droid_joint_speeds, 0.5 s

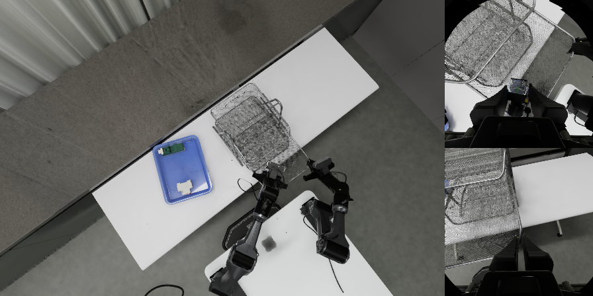R joints -59 50 -18 56 45 -82, 198 -381 123, 72 -9 -68, -18 -98 -6, 7. L joints -60 124 -117 -2 60 -3, 266 -186 161, 21 -40 -89, -84 -55 5, 38. Camera 320 49 1340, 15 -11 -98, -59 -81 0

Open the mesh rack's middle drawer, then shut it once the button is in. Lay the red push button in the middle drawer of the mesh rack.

[0.00, 0.00, 0.00, 0.00, 0.00, 0.00, 0.99, -0.08, 0.19, -0.06, 0.06, -0.11, -0.11, 1.00]
